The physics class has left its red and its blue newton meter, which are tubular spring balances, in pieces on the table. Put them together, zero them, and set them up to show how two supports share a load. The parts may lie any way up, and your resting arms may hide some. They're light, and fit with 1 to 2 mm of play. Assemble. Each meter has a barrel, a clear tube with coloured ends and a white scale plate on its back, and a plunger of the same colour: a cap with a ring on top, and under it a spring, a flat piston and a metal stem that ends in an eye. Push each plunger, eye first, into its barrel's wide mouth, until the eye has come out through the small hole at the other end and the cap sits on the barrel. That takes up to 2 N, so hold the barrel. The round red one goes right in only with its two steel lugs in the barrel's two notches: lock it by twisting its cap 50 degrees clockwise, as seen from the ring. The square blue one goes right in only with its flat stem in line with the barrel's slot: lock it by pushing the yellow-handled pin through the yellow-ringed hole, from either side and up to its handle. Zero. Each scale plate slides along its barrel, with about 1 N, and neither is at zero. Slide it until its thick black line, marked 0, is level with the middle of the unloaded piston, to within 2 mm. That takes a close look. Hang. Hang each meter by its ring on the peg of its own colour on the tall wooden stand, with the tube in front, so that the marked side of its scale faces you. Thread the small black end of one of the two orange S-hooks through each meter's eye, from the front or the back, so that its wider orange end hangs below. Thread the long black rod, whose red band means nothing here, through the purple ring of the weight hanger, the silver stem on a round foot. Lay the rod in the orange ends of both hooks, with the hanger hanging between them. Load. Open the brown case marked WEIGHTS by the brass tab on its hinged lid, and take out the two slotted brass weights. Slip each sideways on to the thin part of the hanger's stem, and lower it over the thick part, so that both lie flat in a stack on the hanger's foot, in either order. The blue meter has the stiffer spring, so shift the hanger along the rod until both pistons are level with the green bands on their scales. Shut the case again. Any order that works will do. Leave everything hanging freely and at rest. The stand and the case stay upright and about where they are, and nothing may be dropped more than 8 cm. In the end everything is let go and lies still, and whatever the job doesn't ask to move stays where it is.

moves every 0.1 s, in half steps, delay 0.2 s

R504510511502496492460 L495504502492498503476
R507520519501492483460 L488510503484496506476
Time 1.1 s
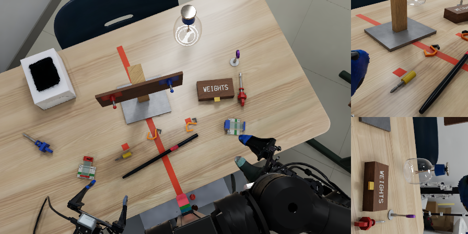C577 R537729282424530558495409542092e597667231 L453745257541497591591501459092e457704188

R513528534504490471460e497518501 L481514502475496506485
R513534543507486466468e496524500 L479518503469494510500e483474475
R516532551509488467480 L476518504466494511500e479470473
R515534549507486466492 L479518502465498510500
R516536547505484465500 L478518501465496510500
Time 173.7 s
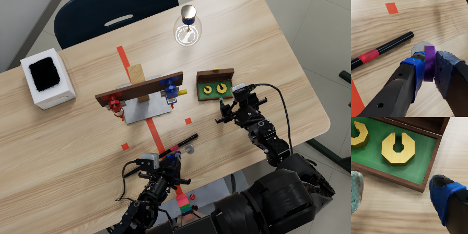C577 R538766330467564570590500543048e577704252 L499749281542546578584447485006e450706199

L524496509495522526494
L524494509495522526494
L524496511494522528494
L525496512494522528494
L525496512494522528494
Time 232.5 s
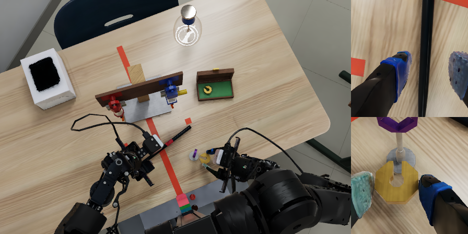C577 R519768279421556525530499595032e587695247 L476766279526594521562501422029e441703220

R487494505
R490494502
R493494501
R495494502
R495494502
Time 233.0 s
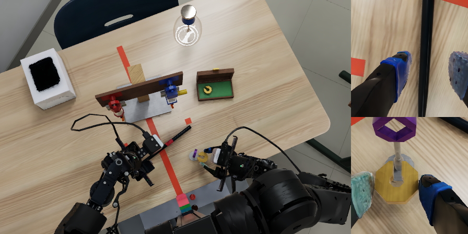C577 R517768279421556526530498595032e586696248 L476766279526594521562501422029e441703220

R495494502
R497496503
R497496503
R497496501
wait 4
R497500501
R495502502
R492500503
R494502504
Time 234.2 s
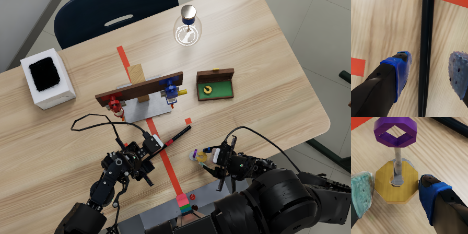C577 R516767280420555526530499595032e586696248 L476766279526594521562501422029e441703220

R494502504
R492502503
R493502501
R493502501
R496502500
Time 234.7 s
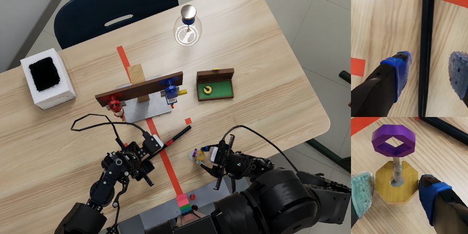C577 R514767281420554526530498595032e585697248 L476766279526594521562501422029e441703220

hold
hold
hold
R496502500
R492502503
R489502504
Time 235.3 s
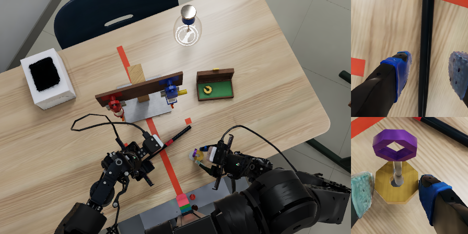C577 R514767281420555526530498595032e585698248 L476766279526594521562501422029e441703220

R489502504
R489504504
R490504502
R495504502
R500504500
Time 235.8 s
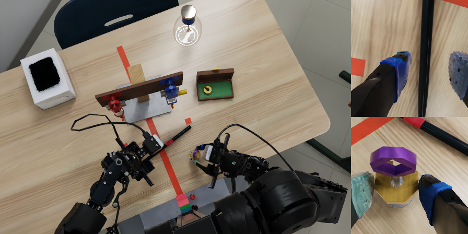C577 R511767282420554527530498595032e584699248 L476766279526594521562501422029e441703220

R503504499
R503504499
R503504499
hold
hold
hold
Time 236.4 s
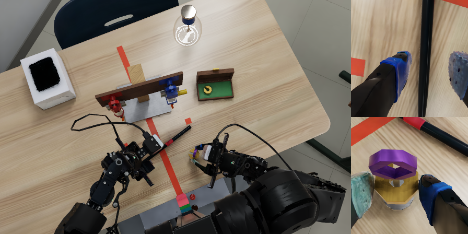C577 R510767282420555527530498595032e583699248 L476766279526594521562501422029e441703220

R500504500
R500508500
R500510500
R500510500
R500508500
R500510500
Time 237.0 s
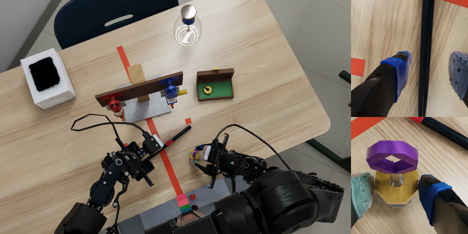C577 R511769282421556526530498595032e582700248 L476766279526594521562501422029e441703220

R497510501
R499512502
R500508500
R500510500
R498512499
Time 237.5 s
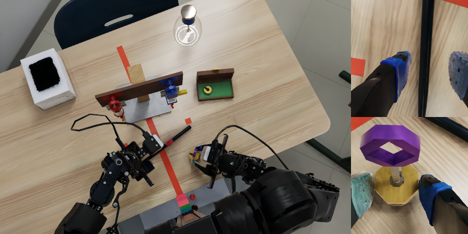C577 R511772282421555526530498595032e580702249 L476766279526594521562501422029e441703220

R497508501
hold
hold
hold
hold
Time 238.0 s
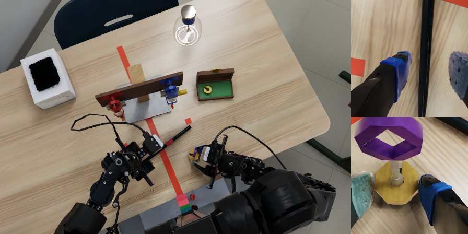C577 R511774282421555526530498595032e579703249 L476766279526594521562501422029e441703220

R500500500500500500516
R500500500500500500516
R500500500500500500512
hold
hold
hold
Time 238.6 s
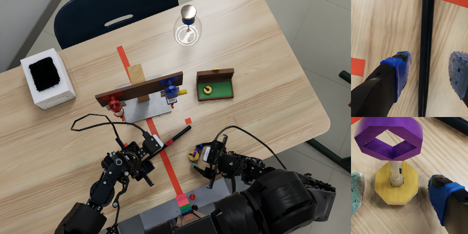C577 R511774282421555526530498595046e580702249 L476766279526594521562501422029e441703220

hold
R523486493
R543472487
R562470504498508499500
R565474530500518500500
R545480532503514499500
R537490539501514498495
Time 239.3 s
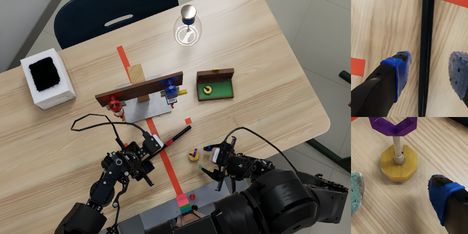C577 R518770281421555528533500594046e584698248 L476766279526594521562501422029e441703220

R536492556500520500495
R542494572501524498500
R531498552501516498500
R518498557501512498500
R513498568500512500500
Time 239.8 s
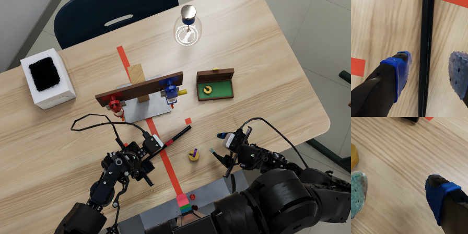C577 R526767292426554540547500588042e587695249 L476766279526594521562501422029e441703220

R511494586503514499500
R509496557501510498500
R504498553500510500500
R502500563498512499500
R502496578502514501500
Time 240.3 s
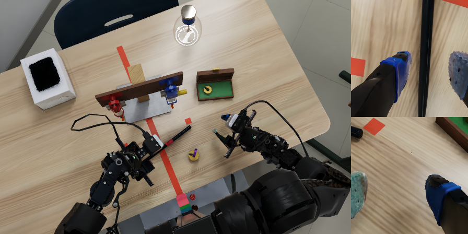C577 R529767307430555546554500584042e585697254 L476766279526594521562501422029e441703220

R503494556502510501500
R506498545501508498500
R506500540498506499500
R504496544500508500500
R504498535500506500500
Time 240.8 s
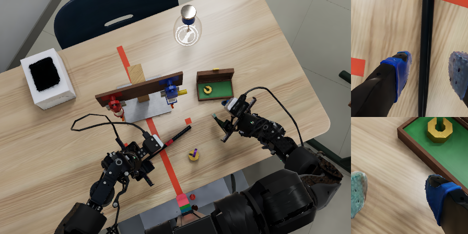C577 R529767319433555550560500580042e581700258 L476766279526594521562501422029e441703220

R503498528500506500500
R504498524
R504498520
R504500520500504500500
R502500519
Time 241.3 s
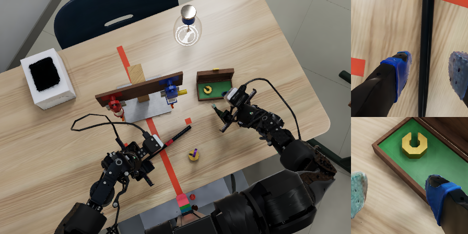C577 R529766326435555553563500578042e578701261 L476766279526594521562501422029e441703220

R501500516500504500500
R503500512
R504502506
R503500503
hold
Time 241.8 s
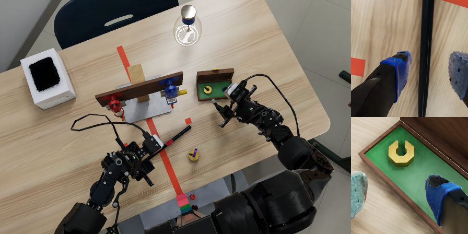C577 R529766330436554554565500576042e576702263 L476766279526594521562501422029e441703220

hold
R489510510498498499500
R478516519500494500500
R476516520500494500500
R483516514
R486514511
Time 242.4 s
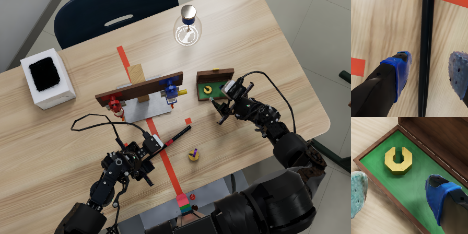C577 R527768332435555553563500578042e573703266 L476766279526594521562501422029e441703220

R486512507
R488510508
R491508505
R490506507
R490508507
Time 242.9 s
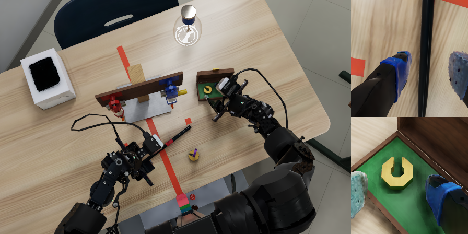C577 R524771335435555552563500578042e567705270 L476766279526594521562501422029e441703220

R490508507
R495504502500498500469
R498502499500498500469
R501502498500500500481
R501502498500500500487
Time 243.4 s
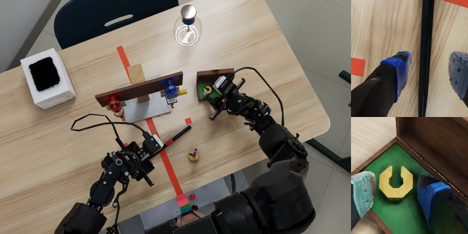C577 R522772336434555552562500578025e564705271 L476766279526594521562501422029e441703220

R501500498500500500487
R501500498500500500487
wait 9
R502476496
R505452494
R507454470
R506470448504502500490
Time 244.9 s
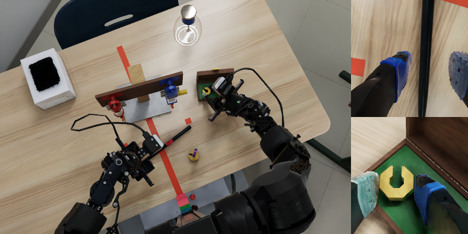C577 R521770334434555550561502579025e566705269 L476766279526594521562501422029e441703220

R503490435
R500494434
R503492435
R508498435
R502498433
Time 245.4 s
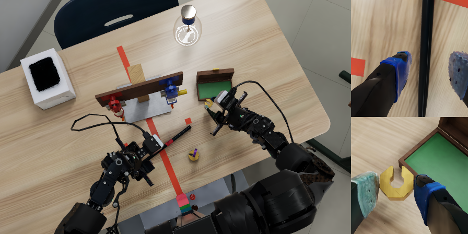C577 R522765319435555552562500578025e579702258 L476766279526594521562501422029e441703220

R502496433
R502496433
R500498432
R497498430
R493500429
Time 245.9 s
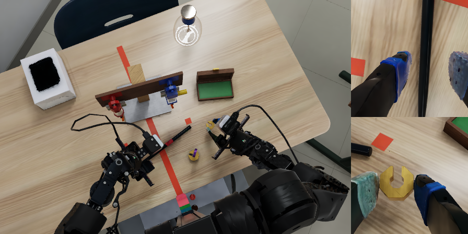C577 R523765304435555552563501578025e584698249 L476766279526594521562501422029e441703220

R485502427e500496456
R478502433e493500457
R478500442502502501490
R487498470
R486500469
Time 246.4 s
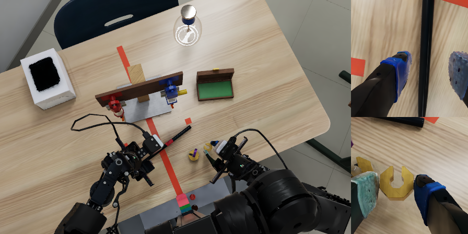C577 R521766287435555552562499578025e585697240 L476766279526594521562501422029e441703220

R486498474
R484498468
R488500474
R490500482
R489504491
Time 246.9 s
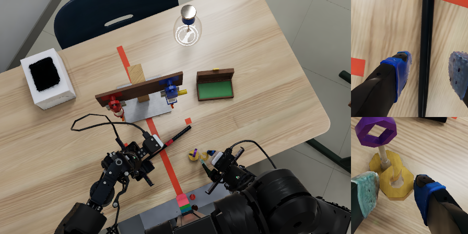C577 R518766280435555553562498578025e584697236 L476766279526594521562501422029e441703220

R489508495
R492508498
R491502509
R488498512
R489500510
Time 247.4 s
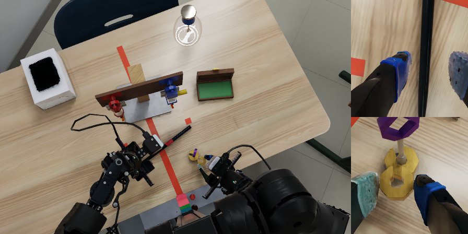C577 R516767278435555552562499578025e583698235 L476766279526594521562501422029e441703220

R492500507
R496500505
R497500503
hold
hold
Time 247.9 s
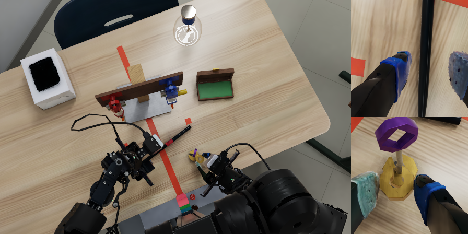C577 R515767279435555553562499578025e582698235 L476766279526594521562501422029e441703220

hold
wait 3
R498500504
R495500506
R495500506
hold
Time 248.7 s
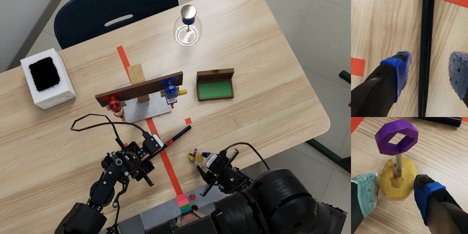C577 R514767280435555553562499578025e582699236 L476766279526594521562501422029e441703220

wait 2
R498500499
R495500502
R494500504
R493500506
R496500505
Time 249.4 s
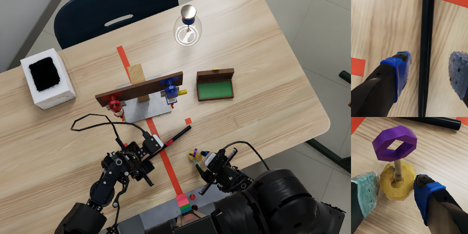C577 R513767281435554553562499578025e581699236 L476766279526594521562501422029e441703220

R494500504
R494500504
R493500506
R497500503
hold
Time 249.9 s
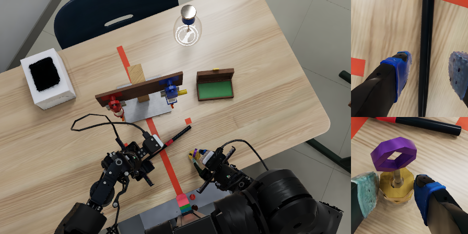C577 R512767282435554553563498578025e580700236 L476766279526594521562501422029e441703220

hold
hold
R497502503
R493504506
R495502506
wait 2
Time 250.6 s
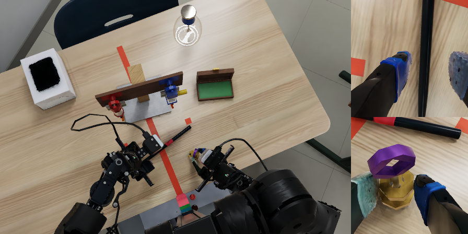C577 R511767283435554554563498578025e580701237 L476766279526594521562501422029e441703220

hold
R499506497
R499510497
R499512497
R497510501
R499512502
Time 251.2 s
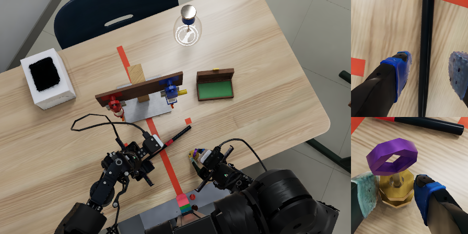C577 R511769282436555553563498578025e579702237 L476766279526594521562501422029e441703220

R500514500
R500510500
hold
hold
hold
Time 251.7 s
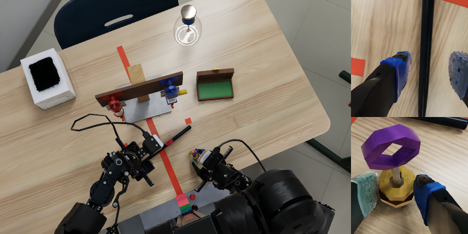C577 R511772283435555553563498578025e577703237 L476766279526594521562501422029e441703220

hold
R500500500500500500516
R501500498500500500516
R500500500500500500512
hold
hold
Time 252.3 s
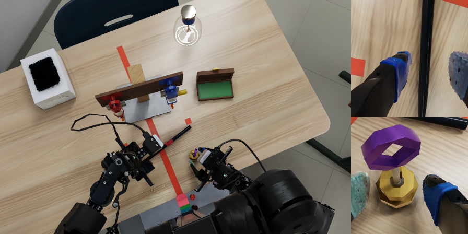C577 R511772283435555553563498578039e577703237 L476766279526594521562501422029e441703220

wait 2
R517486488
R535472476
R549460489495506496500
R553456518492512494500
R539452549492514494467
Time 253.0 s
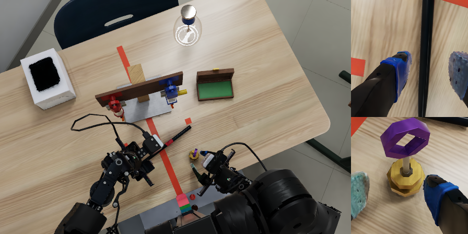C577 R514769279435555552562500578039e580700236 L476766279526594521562501422029e441703220

R533458562490514493467
R528460568492514494480
R527462565490514493500
R527462565490514493500
R525456571492514494500
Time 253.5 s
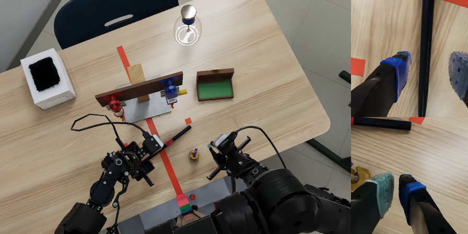C577 R523760290445564553572504570003e588693239 L476766279526594521562501422029e441703220

R514468551497508497500
R514468551497508497500
R523470555492514494500
R528456574494516493500
R523460574493516492500
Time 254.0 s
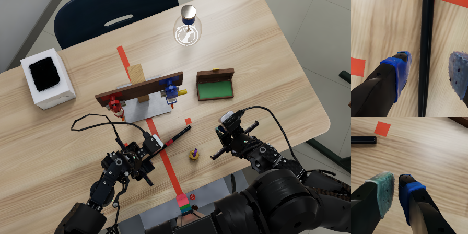C577 R528754302454572551578507562002e590691245 L476766279526594521562501422029e441703220

R522464576491516491500
R520466575490516493500
R514476579486520492500
R504486581483524490500
R498492563488518492500
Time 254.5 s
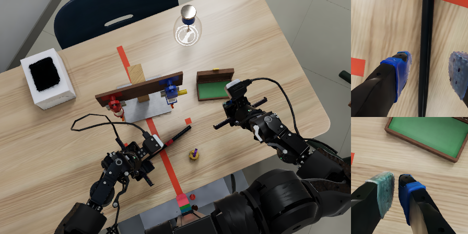C577 R533746319466581548587507549002e588692255 L476766279526594521562501422029e441703220

R489504557485516493500
R487512562483520490500
R485506557488518492500
R485508552485518493500
R487514551482520492500
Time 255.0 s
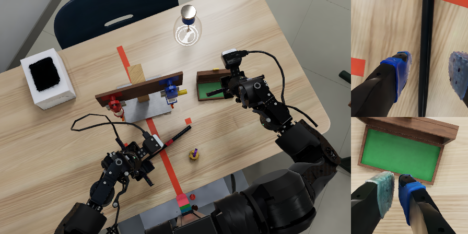C577 R532746336481589542594505533002e577697270 L476766279526594521562501422029e441703220

R482508553485518493500
R490504531491510496500
R494506522493508497500
R496508522491510496500
R493506525493510497500
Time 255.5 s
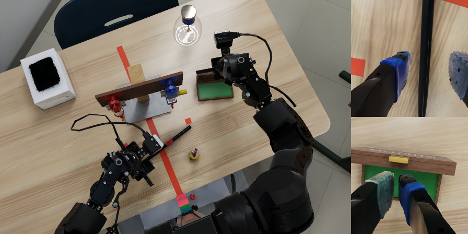C577 R529748346490593534598503521002e564698282 L476766279526594521562501422029e441703220

R493504521495508497500
R495504515495506497500
R496502514495504497500
R498502514495504497500
R496504514495504497500
